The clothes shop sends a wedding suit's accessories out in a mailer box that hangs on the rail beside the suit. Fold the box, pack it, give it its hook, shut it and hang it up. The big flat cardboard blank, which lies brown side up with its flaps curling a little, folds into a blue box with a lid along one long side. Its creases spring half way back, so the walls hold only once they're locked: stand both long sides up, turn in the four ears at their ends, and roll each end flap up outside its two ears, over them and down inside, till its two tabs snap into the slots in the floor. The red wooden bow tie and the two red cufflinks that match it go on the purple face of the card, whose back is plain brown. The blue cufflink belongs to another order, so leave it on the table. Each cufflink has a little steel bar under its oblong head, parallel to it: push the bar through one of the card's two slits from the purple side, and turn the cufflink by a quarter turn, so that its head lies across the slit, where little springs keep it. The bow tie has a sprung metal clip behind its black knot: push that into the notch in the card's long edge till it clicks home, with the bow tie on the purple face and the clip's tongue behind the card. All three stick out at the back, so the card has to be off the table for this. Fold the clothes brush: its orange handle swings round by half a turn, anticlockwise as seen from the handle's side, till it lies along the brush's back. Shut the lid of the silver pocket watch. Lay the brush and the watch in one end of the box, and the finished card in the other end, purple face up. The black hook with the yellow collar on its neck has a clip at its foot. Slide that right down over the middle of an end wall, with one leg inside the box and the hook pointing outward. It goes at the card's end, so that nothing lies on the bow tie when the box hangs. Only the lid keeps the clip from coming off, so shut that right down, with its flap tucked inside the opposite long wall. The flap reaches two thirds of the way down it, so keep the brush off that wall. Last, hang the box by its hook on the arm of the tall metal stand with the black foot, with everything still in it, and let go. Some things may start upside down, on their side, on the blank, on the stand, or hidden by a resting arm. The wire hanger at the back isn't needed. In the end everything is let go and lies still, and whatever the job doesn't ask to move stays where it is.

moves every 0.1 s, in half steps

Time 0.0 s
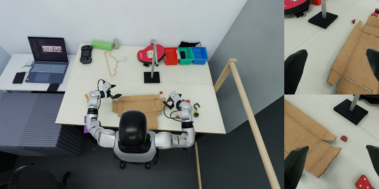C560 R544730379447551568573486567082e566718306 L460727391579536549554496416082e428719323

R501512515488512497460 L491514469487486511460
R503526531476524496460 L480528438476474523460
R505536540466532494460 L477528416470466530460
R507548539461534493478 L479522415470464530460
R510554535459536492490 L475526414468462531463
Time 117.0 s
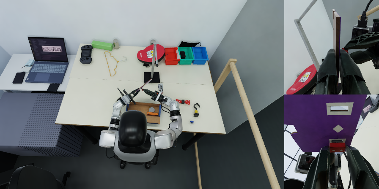C560 R502713384411481540506585553022e553722323 L496709382577461550563538432004e456737315

R490498508
R490498508
R492498506 L505500497
R493498504 L505500497
R493498504 L505500495
R493498504 L505500495
R493496504 L505500495
R493496504 L505500495
R493498504 L505500495
R493496504 L505500495
R496500499 L505500495
R499504496 L505500495
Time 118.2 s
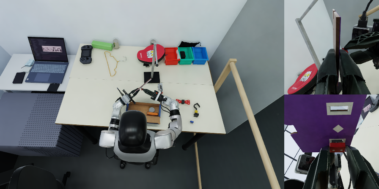C560 R501713384411481540506585553022e553722324 L496709383577461551563537432004e455737315

R499502496 L505500495
R497502495 L503498497
R499504498 L495496503
R497504497 L492496506
R496504499 L495496505
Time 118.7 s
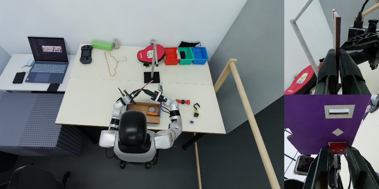C560 R502714383411481541506584553022e553722323 L498710381579462548561539431004e456737315

R494502501 L495498505
R493500503 L495498503
R493500504
R493498504
R493498504
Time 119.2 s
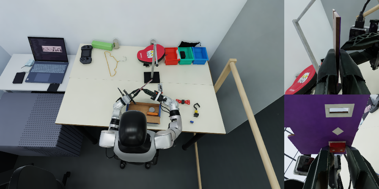C560 R501713384411481541506584553022e552722324 L497709382578461549562538431004e456737315

R493498504
R495500505
R495500503
R495500503
R496500501
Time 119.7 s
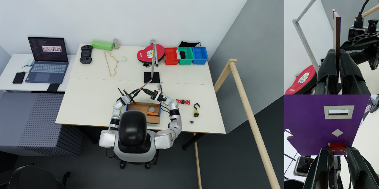C560 R501713384411481540506584553022e552722324 L497709382578461549562538431004e456737315

hold
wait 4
R500498502509506490490
R501498502517512479490
R501496502525518471490
R506496501528520470490
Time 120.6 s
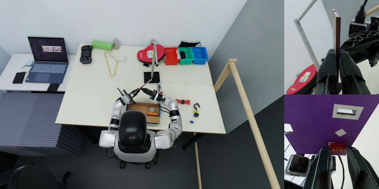C560 R500713385411488544520577560021e553722323 L497709382577461550563538432004e456737315

R504496501528520470490
R506496501530518470490
R506494501530518470490
R506496501530520470490
R504496501530520470490
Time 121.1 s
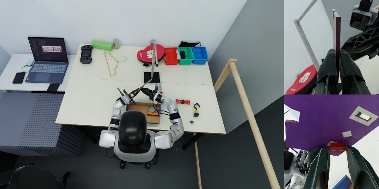C560 R500713385416498554543556570021e555723320 L497709382578461549563538432004e456737315

R506496501530520470490
R504496501530520470490
R506496501530520470490
R506494501530520470490
R504494501530520470490
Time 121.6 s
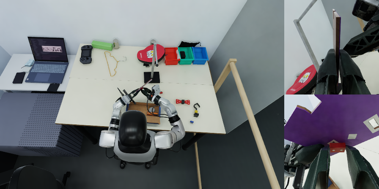C560 R500713385424504564562530572021e556723317 L497709382578461549563538432004e456737315

R504494501532520471490
R504494501532520471490
R506494501532520471490
R504494499530520470490
R504494499530520468490
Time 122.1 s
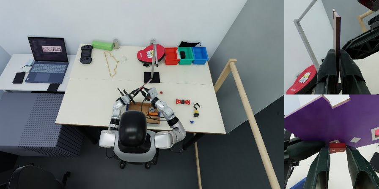C560 R500712385433506574575499567021e557724316 L497709382578461549563538432004e456737315

R504494499530520468490
R504494501530518468490
R504494501530518468490
R504494501532520469490
R504494499532520471490
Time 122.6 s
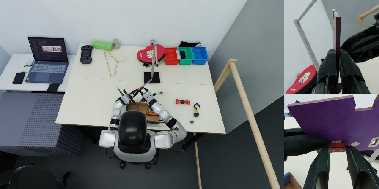C560 R500712384444503583578469554021e557723316 L497709382578461549563538432004e456737315

R504494501523514481490
R504494501513508491490
R504494501505504495490
R504494501
R504494501
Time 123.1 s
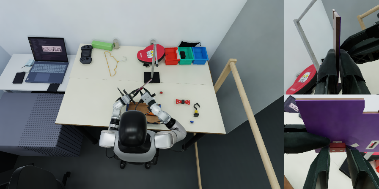C560 R500712384448502585578461549021e557723317 L497709382578461549563538432004e456737315

R506494501
R504494501
R506496501
R504496501
R504496501
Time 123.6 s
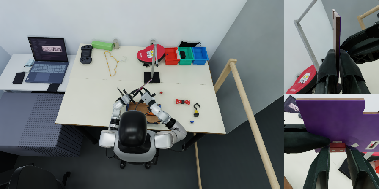C560 R500712384448502585578460548022e557723316 L497709382578461549563538432004e456737315

R503498503
R503498503
R503498503
R503498503
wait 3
R500500498502500500514
R501504496500500500509
R499506496
R493508494
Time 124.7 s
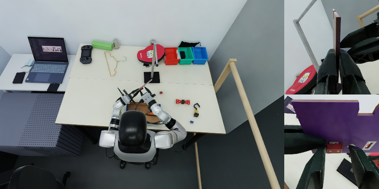C560 R501711385449500586579459546031e558723315 L497709382578461549562538432004e456737315

R496508493
R498510491
R512520482
R525528473
R554532490477508503500 L497498503
R575528514457516506500 L495496503
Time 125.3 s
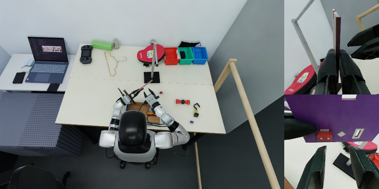C560 R510713383454503589581462544030e561722311 L497710382578461549562538431004e456737315

R581548532440518510500
R585572539432520511500
R584600543434522511500
R580616537434520509500
R571628531440518508500
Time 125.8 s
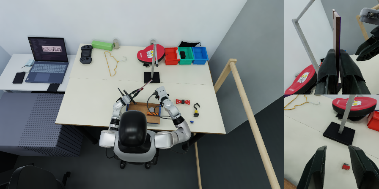C560 R529727393469536588591485538030e562719314 L497710382578461549562538431004e456737315

R563634527444516509500
R553640521451512509500
R547642519455510508500
R527598508470504503500
R509558496481500502500
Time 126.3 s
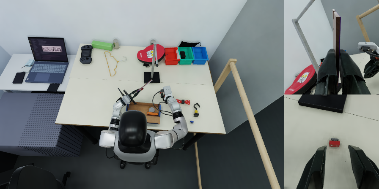C560 R541750399477557579596499529030e559719320 L497710382578461549562538431004e456737315

R495522488491496502500
R486512490493494503500
R484510490495494503500
R484512490493494503500
R488508491495496503500
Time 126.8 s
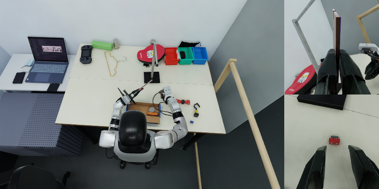C560 R541752399476559577595499530030e559719320 L497710382578461549562538431004e456737315

R492508492496496501500
R495502497
R499504498
hold
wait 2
R500516510500510500500
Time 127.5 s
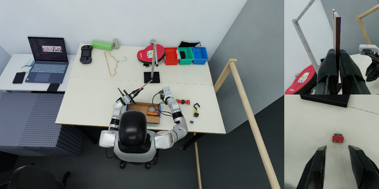C560 R540753398475559576595501531030e558719320 L497710382578461549562538431004e456737315

R495528519502516500500
R493528519502514500500
R501518521505512497500
R497516520503508497500
R493516519502506499500
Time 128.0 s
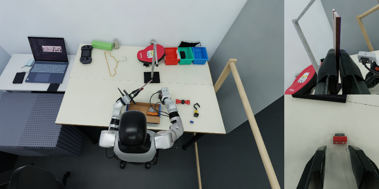C560 R538759401481559578597502522030e554722322 L497710382578461549562538431004e456737315

R498512516502506499500
R499510514
R497508514
R496506516
R494508515
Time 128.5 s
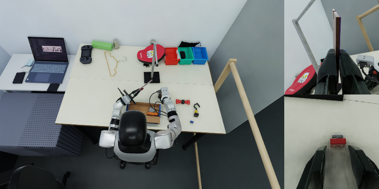C560 R539762404484559579598502519030e551723324 L497710382578461549562538431004e456737315

R493504511
R495502505
R495498503
R493496504
R493496503
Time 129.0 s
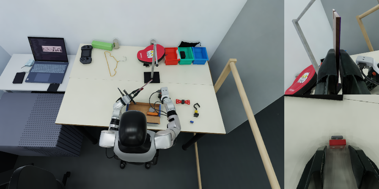C560 R539763404484559579598502519030e550723325 L497710382578461549562538431004e456737315

R493496503
R493496503
R495496503
R498496501
hold
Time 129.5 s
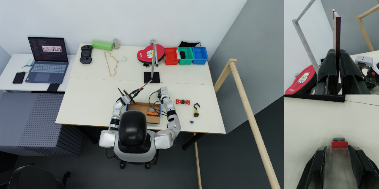C560 R538762405483558580598501520030e550723325 L497710382578461549562538431004e456737315

hold
hold
hold
R504502501500500500482
R508502502500500500482
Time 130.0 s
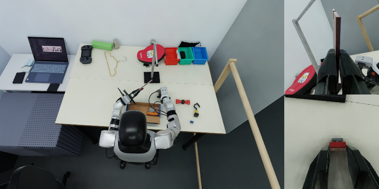C560 R538762405483558580598501520022e550723325 L497710382578461549562538431004e456737315

R508502502500500500490
R506502501500500498492
R506494499500500498492
R508488500499502498492
R511464496
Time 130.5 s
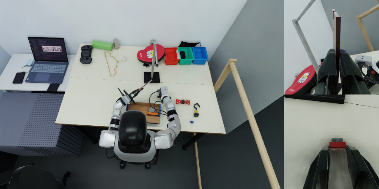C560 R539761405483559579598500521021e552721325 L497710382578461549562538431004e456737315

R515442495
R509406490500492516490
R491392479497484530490
R471380468495474548490
R453378462492466560490
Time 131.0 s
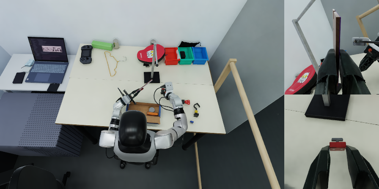C560 R539741401466557575594516530021e559715324 L497709382578461549562538431004e456737315

R454386458491464566490
R453396456490462568490
R457412455490464569490
R463418456490464569490
R463430456490466568490
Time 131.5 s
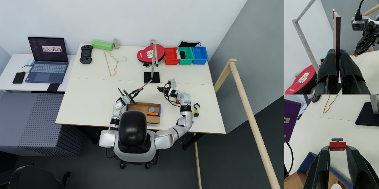C560 R528722392425535555564558550021e563708325 L497709382578461549562538431004e456737315

R467438457491466566490
R466456455490464568490
R465466457490464568490
R459474474492470560490
R458474494495476548490
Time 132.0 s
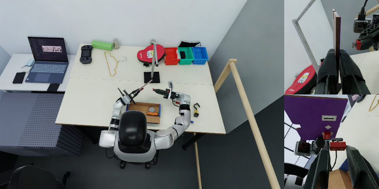C560 R518714383405498531516582555021e560709328 L497709382578461549562538431004e456737315

R459472519497486528490
R465474537497496512490
R481482528
R497496514
R505502503
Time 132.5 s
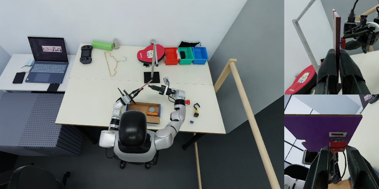C560 R512710388404491527507583555021e554707334 L497709382578461549562538431004e456737315

R503500503
hold
R502496500
R502496500
R502496500
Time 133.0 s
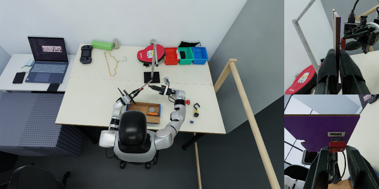C560 R512710388404491527508584554021e554707334 L497709382578461549562538431004e456737315

hold
hold
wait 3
R498498501499502504490
R496496501498504508490
R496496501499502506490
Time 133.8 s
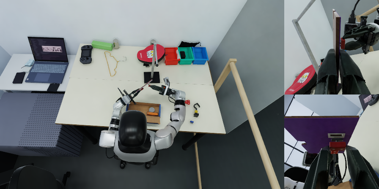C560 R512710388405488529506584554021e554707334 L497709382578461549562538431004e456737315

R496494501
hold
hold
R496502499
R496502499
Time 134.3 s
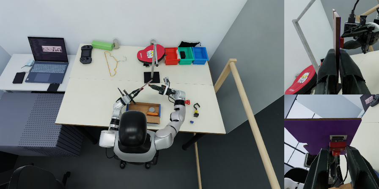C560 R512709388405487529505584554021e554707334 L497709382578461549562538431004e456737315

hold
hold
hold
hold
R500502502
hold
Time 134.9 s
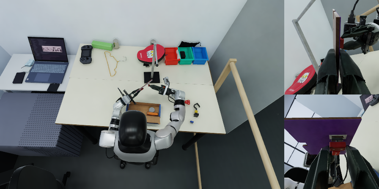C560 R512709388405488528505584554021e554707334 L497709382578461549562538431004e456737315

hold
R500500502
R499500504
R497498503
R497498505
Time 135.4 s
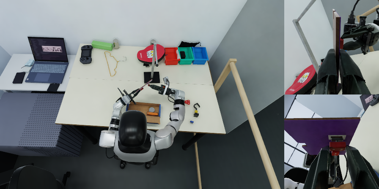C560 R512709389405488528505584553021e553707335 L497709382578461549562538431004e456737315

R495498505
R494496507
R494496507
R494496507
R492496506
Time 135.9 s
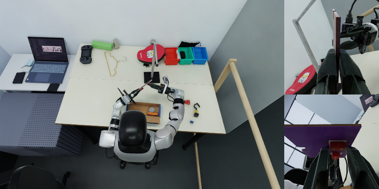C560 R511708390405488529505584554021e552706336 L497709382578461549562538431004e456737315

R495498503
hold
hold
hold
R495500503499500498490
R495498505499500496490
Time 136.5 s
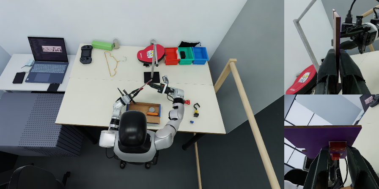C560 R510708391405488529506584554021e552706336 L497709382578461549563538432004e456737315

R495498505510508486490
R498498501520514476490
R498492500530518470490
R498492500532518469490
R498490500532518469490
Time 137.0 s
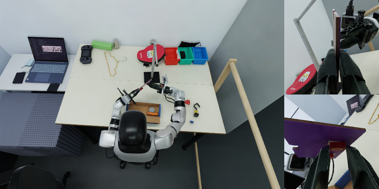C560 R510709391408502538528571564021e555709332 L497710382578461550563538432004e455737315

R498490500532518471490
R498492500530518470490
R500492500532518471490
R500492498532518469490
R500492500532518469490
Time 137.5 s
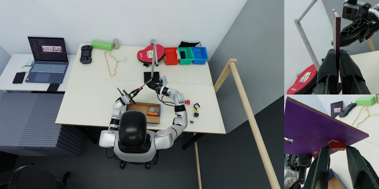C560 R510708391416514552552546572021e558712327 L496709382577461550563538432004e455737315

R502494500532520469490
R502494500532520469490
R502492499532520469490
R502494499532518469490
R502494500532518469490
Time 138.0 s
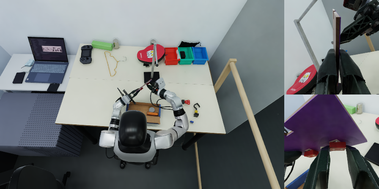C560 R510708391428520567570515570021e560714324 L497709382577461550563538432004e456737315

R500494500533518467490
R500494500533520467490
R502494500532520469490
R500492500532518469490
R500494500532518469490
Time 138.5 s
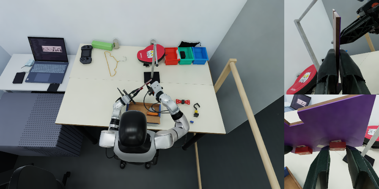C560 R511708391444520580578481560022e561715322 L497709382577461550563538432004e456737315

R500494500532518469490
R502494500534518469490
R500496498524512479490
R502494500513506491490
R500494500
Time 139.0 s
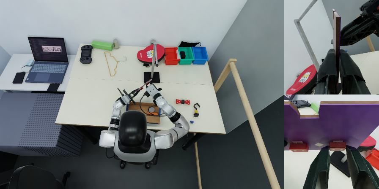C560 R511707391455516588578460548022e561715322 L497709382577461550563538432004e456737315

R502494500
R500494500
R500494500
R500494500
R500496500
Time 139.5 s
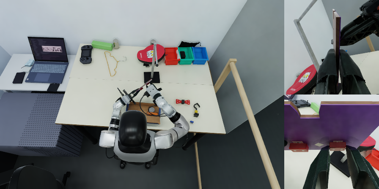C560 R511707391455516588578459548022e561715322 L497709382577461550563538432004e456737315

R500496500
R500496500
R500496500
hold
hold
R502498499502500500514
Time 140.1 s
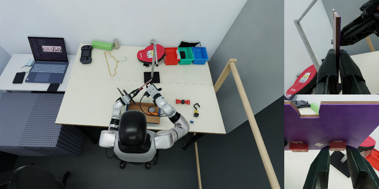C560 R511707391454515588578459548023e561715322 L497709382578461549563538432004e456737315

R503500497502500500511
R505504497500500498506
R506506499
R508508500
R513510497
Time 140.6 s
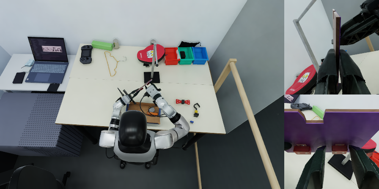C560 R510706390452513587577460549031e561715320 L497709382578461549562538431004e456737315

R526518486
R537526474
R564542472485514501500 L495498505
R585550473475522502500 L495498503
R607560480461534507500 L495498503
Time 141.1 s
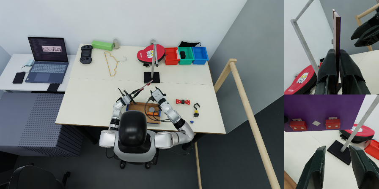C560 R521713384459520589582465546031e566716311 L498710382579462548561538431004e456737315

R624568488451542507500 L497498503
R630574490446546510500
R634582489442546509500
R635586485440546510500
R638584483440546510500
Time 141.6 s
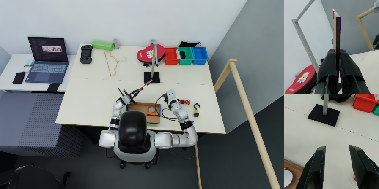C560 R547727383483549585595486527031e569713306 L497710382578461549562538431004e456737315

R637588477438546510500
R635584477440546510500
R634584474440546512500
R633588470438546512500
R591568470455532508500
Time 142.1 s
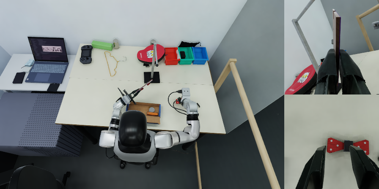C560 R573741382500577564600501498031e570707312 L497710382578461549562538431004e456737315

R555550466469518501500
R523526473484506498500
R515514481488504497500
R512510484491504496500
R512508484493504496500
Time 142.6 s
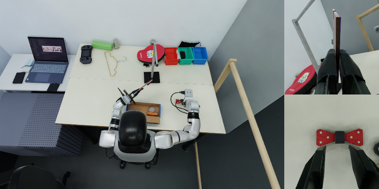C560 R576745379503582558600501494031e570706313 L497710382578461549562538431004e456737315

R509506490
R504504493
R503500497
hold
hold
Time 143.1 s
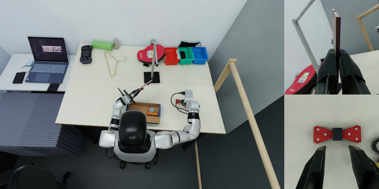C560 R577745378504583556600500493031e570706313 L497710382578461549562538431004e456737315

hold
hold
R501520513
R503536521
R507536522
R506536518
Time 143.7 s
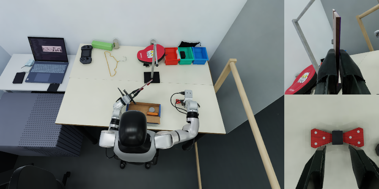C560 R578750380504582557600501492031e569707315 L497710382578461549562538431004e456737315

R504532519
R504528519
R503526515
R502518511
R500516508
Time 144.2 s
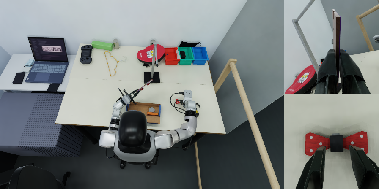C560 R579755383504582556600501492031e567709318 L497710382578461549562538431004e456737315

R500514510
R497516512
R497516514
R498512510
R496508507
